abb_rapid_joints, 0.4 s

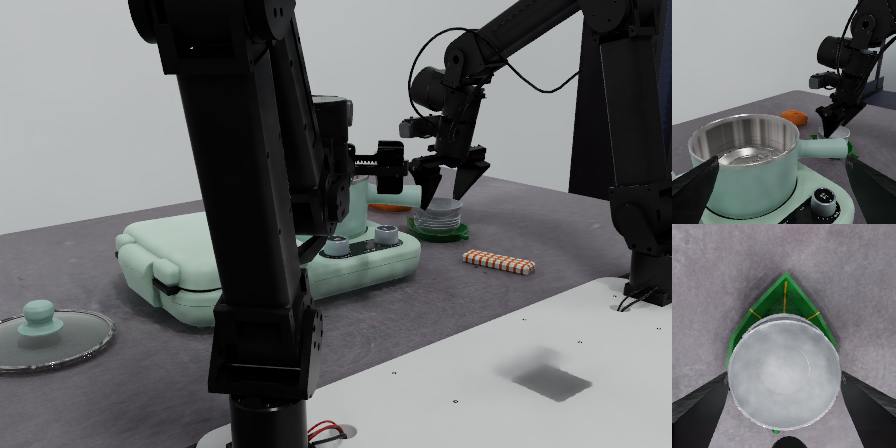R joints 1 102 73 -46 1 0, 377 -302 65, 23 -1 -97, 1 -100 1, 78. L joints -51 73 16 58 -5 2, 245 30 194, 69 -72 -1, -72 -69 0, 87. Camera -440 593 361, 75 -61 -27, -63 -78 0
T_ROB_R: MoveAbsJ [1.0,102.2,73.1,-46.4,0.5,-0.1], vmax, fine, tool0;
T_ROB_R: g_MoveTo 77.7;
T_ROB_L: MoveAbsJ [-50.6,72.5,15.9,57.8,-5.1,2.1], vmax, fine, tool0;
T_ROB_L: g_MoveTo 87.5;

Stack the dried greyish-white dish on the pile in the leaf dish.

T_ROB_R: MoveAbsJ [1.0,103.4,71.9,-44.1,0.5,-0.2], vmax, fine, tool0;
T_ROB_R: g_MoveTo 65.0;
T_ROB_L: g_MoveTo 87.8;
